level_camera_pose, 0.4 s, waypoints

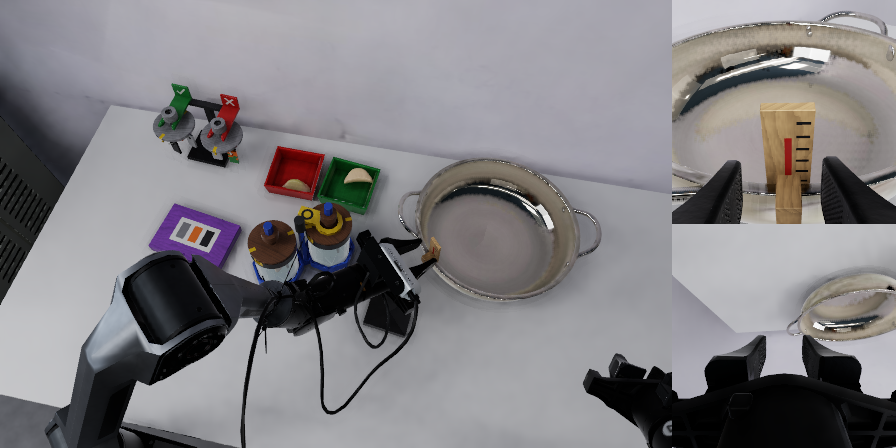R 353 584 121, 25 73 64, -94 1 35, 36. L 137 708 329, 85 22 47, 48 0 -88, 33. Camera 796, 0 88 48, 100 0 0
R588646280525573564406501535036 L534677332585522547548500412033

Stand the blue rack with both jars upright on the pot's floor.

R588646280524573564406500535036 L535675333586520547548500412035
